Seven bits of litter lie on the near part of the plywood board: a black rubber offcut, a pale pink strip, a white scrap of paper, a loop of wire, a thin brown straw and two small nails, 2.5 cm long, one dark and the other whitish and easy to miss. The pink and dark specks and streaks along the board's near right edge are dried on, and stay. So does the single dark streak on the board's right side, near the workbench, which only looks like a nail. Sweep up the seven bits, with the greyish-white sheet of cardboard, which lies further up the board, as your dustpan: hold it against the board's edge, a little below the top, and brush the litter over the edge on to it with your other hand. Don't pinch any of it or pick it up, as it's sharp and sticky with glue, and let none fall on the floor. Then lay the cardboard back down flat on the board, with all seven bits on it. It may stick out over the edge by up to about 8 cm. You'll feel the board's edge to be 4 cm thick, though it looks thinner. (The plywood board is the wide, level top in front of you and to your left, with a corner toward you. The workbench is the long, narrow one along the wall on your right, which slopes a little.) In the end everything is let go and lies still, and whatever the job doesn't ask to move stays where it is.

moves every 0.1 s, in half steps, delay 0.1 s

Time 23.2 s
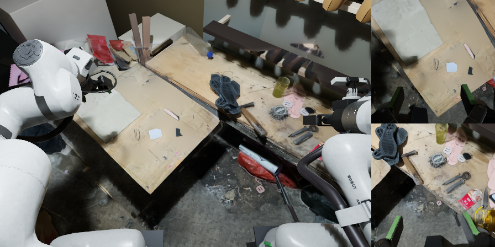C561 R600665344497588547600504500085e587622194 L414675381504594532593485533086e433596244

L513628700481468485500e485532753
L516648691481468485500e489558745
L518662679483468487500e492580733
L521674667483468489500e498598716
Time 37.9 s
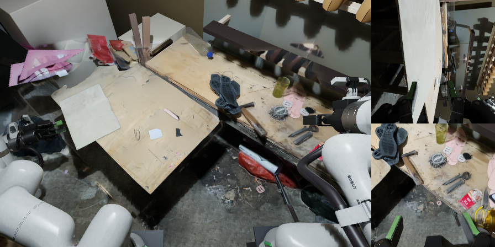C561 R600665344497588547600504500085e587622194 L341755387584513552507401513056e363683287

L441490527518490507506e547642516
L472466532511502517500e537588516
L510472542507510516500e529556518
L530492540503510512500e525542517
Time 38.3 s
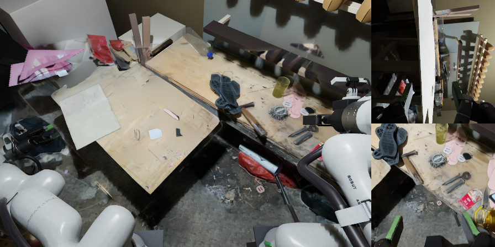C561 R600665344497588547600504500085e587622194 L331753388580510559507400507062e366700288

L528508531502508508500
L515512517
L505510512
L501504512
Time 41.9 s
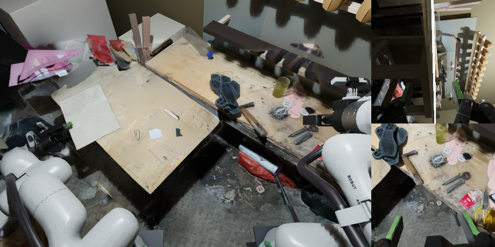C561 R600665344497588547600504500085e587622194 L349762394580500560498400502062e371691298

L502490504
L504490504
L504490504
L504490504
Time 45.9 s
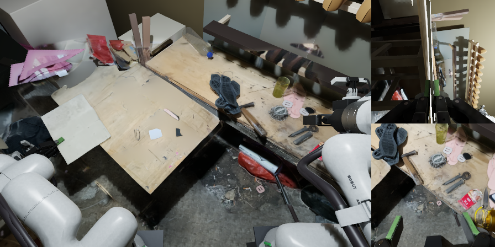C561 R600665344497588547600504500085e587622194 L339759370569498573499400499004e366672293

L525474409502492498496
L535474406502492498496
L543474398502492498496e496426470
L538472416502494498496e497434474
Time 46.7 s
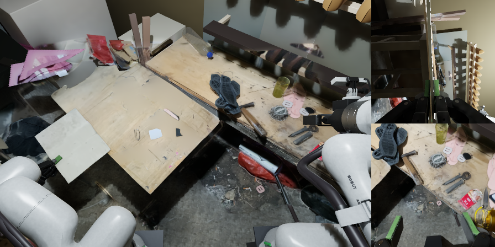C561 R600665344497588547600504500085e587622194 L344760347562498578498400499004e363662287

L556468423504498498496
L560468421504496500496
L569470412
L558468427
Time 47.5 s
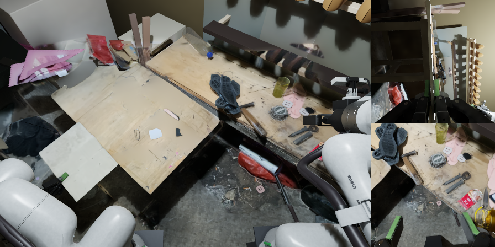C561 R600665344497588547600504500085e587622194 L356762326560498580498400499004e363657283

L556466427
L560466425504496498496
L566466416504496500496e498462466
L555464433506496500496e498462468
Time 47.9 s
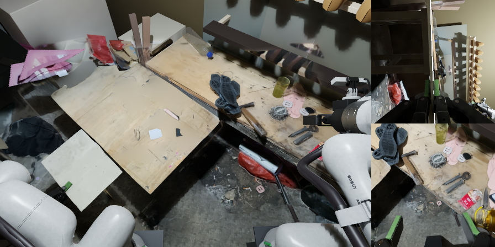C561 R600665344497588547600504500085e587622194 L363763315558497582497400499004e362656280

L554464431506496500496
L556466427504496500496
L564468418
L553466437504496500496
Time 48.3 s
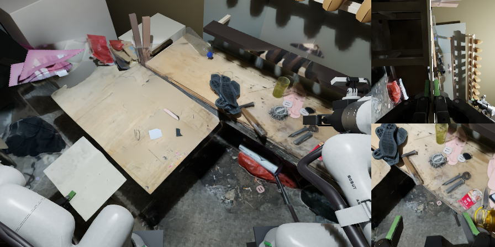C561 R600665344497588547600504500085e587622194 L369763304556497583497400498004e360656277

L551478447
L550488457
L548494463
L547504471
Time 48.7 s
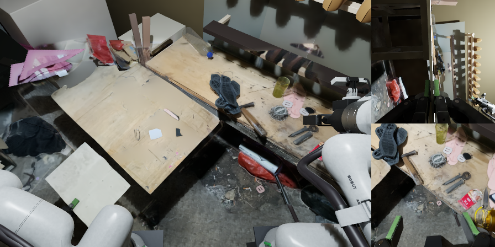C561 R600665344497588547600504500085e587622194 L374763299555496584497400497004e359656275

L543508478
L539508484
L535506486
L530500490
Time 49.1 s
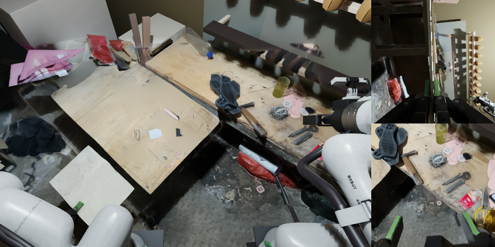C561 R600665344497588547600504500085e587622194 L378767297554496584497400498004e359659274

L530494496
L528488501
L530486504
L530484506
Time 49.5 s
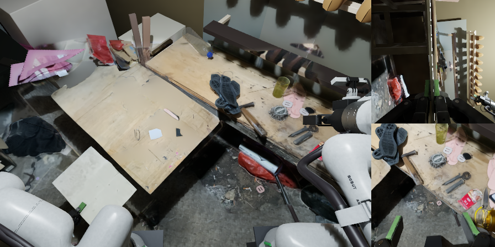C561 R600665344497588547600504500085e587622194 L379768297555496584497400497004e358660275

L528484505
L524484501
L520484499
L518482499
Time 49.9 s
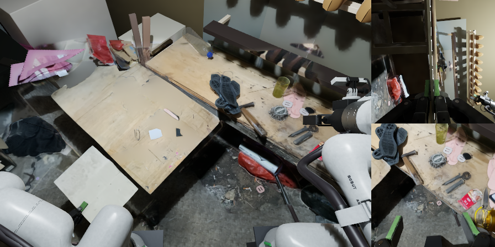C561 R600665344497588547600504500085e587622194 L380768298555496584497400497004e359660275

L518482499
L518482499
L516482499
L512484499
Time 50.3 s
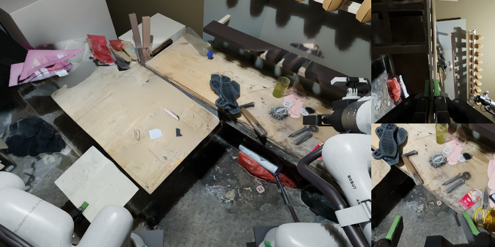C561 R600665344497588547600504500085e587622194 L382768298554495584497400496004e359660275

L506486502
L502490502
L500494500
hold
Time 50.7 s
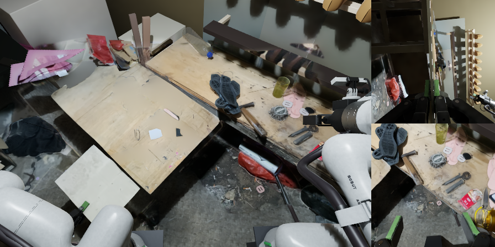C561 R600665344497588547600504500085e587622194 L383766298555495583497400496004e359658275

hold
L500504498
L500504498
hold
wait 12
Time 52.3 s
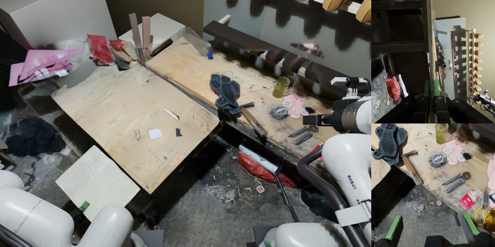C561 R600665344497588547600504500085e587622194 L383766298555495583497400497004e359658275

L496500500
L508500502500494500496
L518500503500492500497
L518500503500490500496
L514500505500490500496
L506500506502492502496
L502500506502494504496
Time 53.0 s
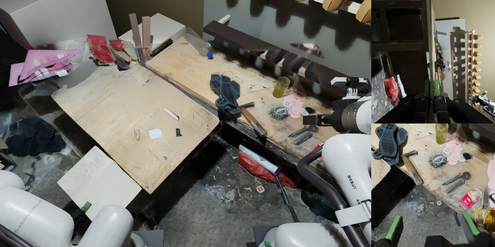C561 R600665344497588547600504500085e587622194 L386766297554495584495400497004e359658275

L500500506502494504496
L503500510502494504497
L507500514500494504496
L509500516
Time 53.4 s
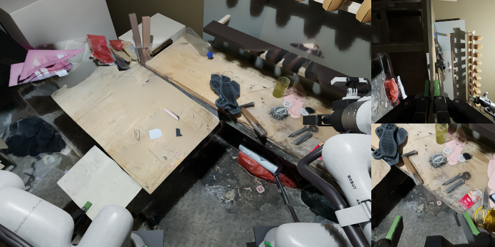C561 R600665344497588547600504500085e587622194 L386766298552495585496400496004e359658275

L513498517
L513498519
L517498521
L519498525
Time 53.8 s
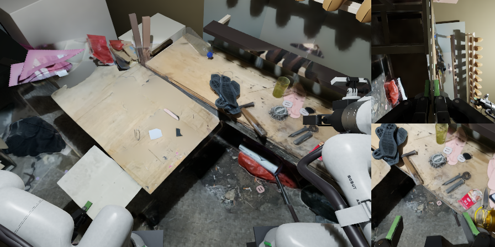C561 R600665344497588547600504500085e587622194 L386767299551495586496400496004e359659275

L523496527
L523496525
L525494523
L525494521
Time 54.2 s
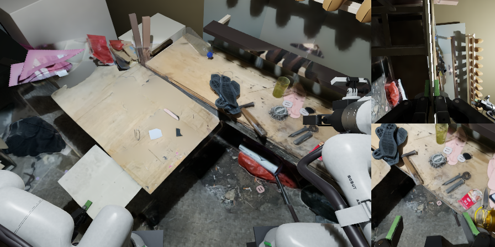C561 R600665344497588547600504500085e588621194 L385767300550495586497400496004e359659275

L527494519
L527494519
L527494519
L527494519
L527494519
R498500502e502496504 L527494517
R491500511498494498500e511486513 L527494517
R477500523496486496500e522472529 L527492517
R460500540492474492500e535452550 L527492517
R443500559487464489500e546430578 L527492517
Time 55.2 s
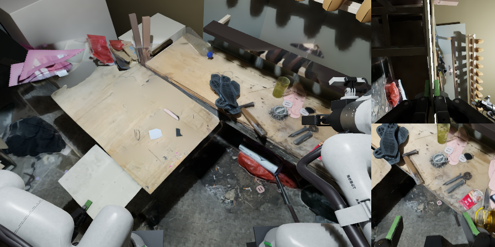C561 R598666345496588546600503504085e590619197 L385767300550495587497400496004e359659275

R426500580485456485500e552412607 L527492517
R409508595483448483500e549400638 L527492517
R390516608481440479500e541394664 L527492517
R368530617479434475500e526396691 L527492517
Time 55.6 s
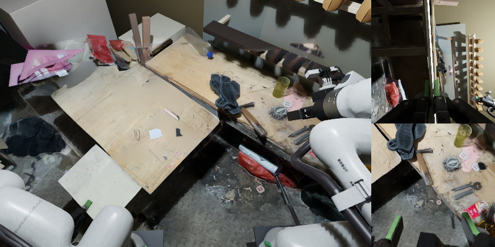C561 R584667353491592539596498528085e596610209 L385767300550495587497400496004e359659275

R346544622478428471500e507402712 L527492517
R322560624478424469500e482416727 L527492517
R298578617480418467500e453434737 L527492517
R277596604480416465500e420454737 L527492517
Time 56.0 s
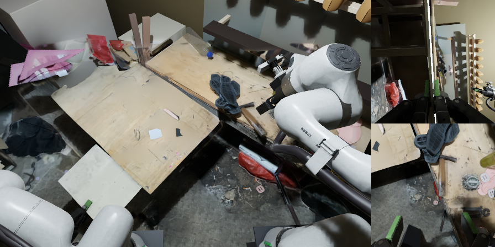C561 R555676368491597524575491565085e595598239 L385767300550495587497400496004e359659275

R260614587482412465500e390478728 L527492517
R329586567489438473500e407492665 L527492517
R322596552491436472500e388512652 L527492517
R309610530493430472500e371530637 L527492517
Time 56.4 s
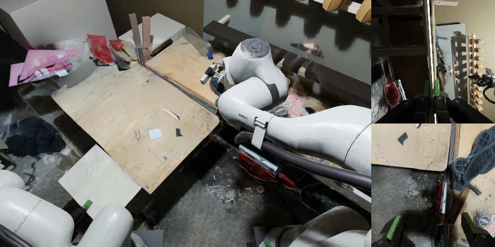C561 R528690374497599515549489586085e585596262 L385767300550495587497400496004e359659275

R272634504490418470500e347548630 L527492517
R322608501493438478500e377542599 L527492517
R317624486495436476500e360558588 L527492517
R318638472497432474500e348574570 L527492517
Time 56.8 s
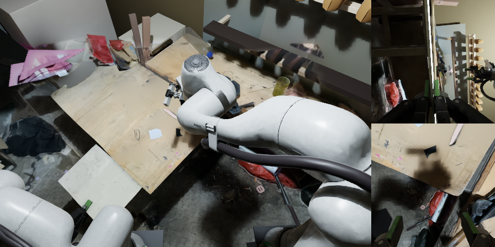C561 R499708369504600509516490598085e567601276 L385767300550495587497400496004e359659275

R307656448497426472500e335590555 L527492517
R308668428496424470500e328604539 L527492517
R324670421499428472500e335612521 L527492517
R350658424499434474500e352610506 L527492517
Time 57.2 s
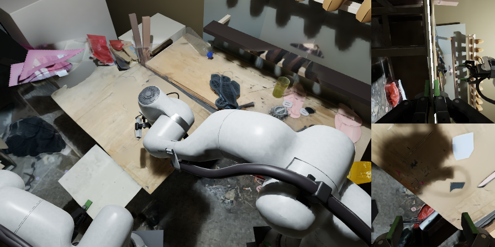C561 R471732354514599508479495598085e546612282 L385767300550495587497400496004e359659275

R378638432501442478500e376604495 L527492517
R403614447501450484500e401590489 L527492517
R428584466503460488500e427572488 L527492517
R451552487504472492500e451550491 L527492517
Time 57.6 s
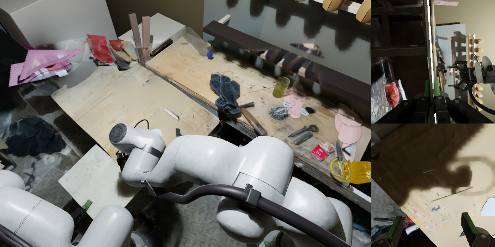C561 R456752340521597510454501589085e530624281 L385767300550495587497400496004e359659275

R470524506504484496500e472532495 L527492517
R483504517504490498500 L527492517
R491494523504494500500 L527492517
R493492518504496500500 L527492517
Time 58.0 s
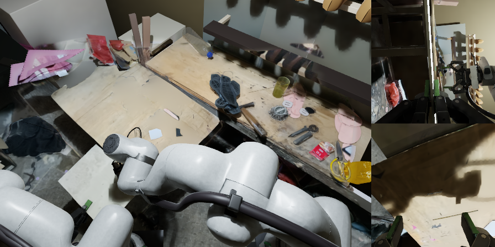C561 R453756339522597512449501586085e526628281 L385767300550495587497400496004e359659275

R495494514 L527492517
R495496510 L527492517
R496498508 L527492517
R496500506 L527492517
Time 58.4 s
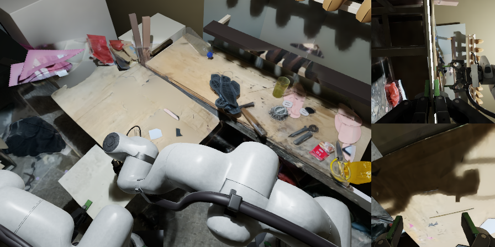C561 R453755340522597513448500586085e526628281 L385767300550495587497400496004e359659275

R498502504 L527492517
L527492517
L527492517
L527492517
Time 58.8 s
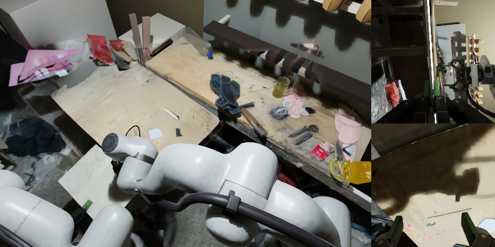C561 R452755341522597514448500585085e526629280 L385767300550495587497400496004e359659275

L527492517
L527492517
R500504498500500500460 L527492517
R498510496500500500460 L527492517
R498512496500500500460 L527492517
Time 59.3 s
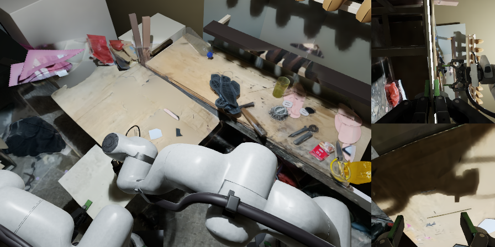C561 R452756341522597514448500585072e525629280 L385767300550495587497400496004e359659275

R496516494500500500460 L527492517
R496518494500500500460 L527492517
R494516496500500500460 L527492517
R494518498500500502467 L527492517
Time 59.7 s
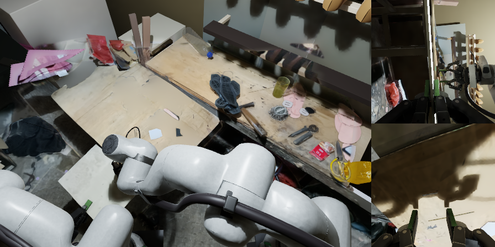C561 R452758340523596513447501585034e525630280 L385767300550495587497400496004e359659275

R494518498500500502477 L527492517
R494520498500502502486 L527492517
R494522498 L527492517
R494522498 L527492517
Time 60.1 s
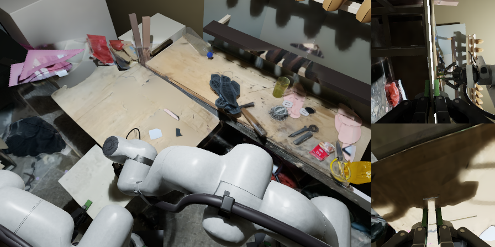C561 R453760340524596513447501585011e524631281 L385767300550495587497400496004e359659275

R492524498 L527492517
R492522498 L527492517
R494524498 L527492517
R500500500500500500500 L527492517
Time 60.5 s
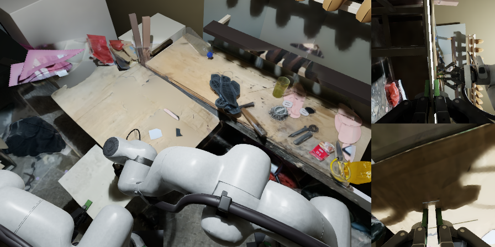C561 R452761340524596514447501585011e523632281 L385767300550495587497400496004e359659275

L527492517
L527492517
L527492517
R494502496 L527492517
R488506493500502502500 L527492517
R483510489 L527492517
R479516485498504504500 L527492517
R475516481498506504500 L527492517
R473520477496506506500 L527492517
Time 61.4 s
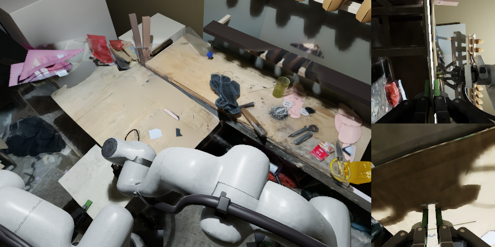C561 R450761340523596514446500584011e523633280 L385767300550495587497400496004e359659275

R464524472494508508500 L527492517
R458528466493508510500 L527492517
R454530460491508513500 L527492517
R452532459491508515500 L527492517
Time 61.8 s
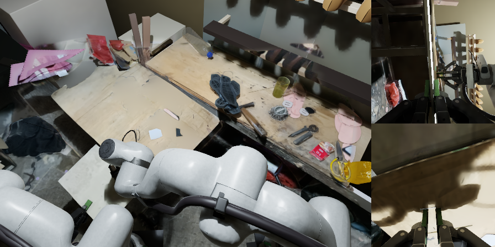C561 R447761339522597514446500584011e522634280 L385767300550495587497400496004e359659275

R445536453489508517500e488524509 L527492517
R437536447487508519500 L527492517
R439532449487508517500 L527492517
R433536443485510519500e487528511 L527492517
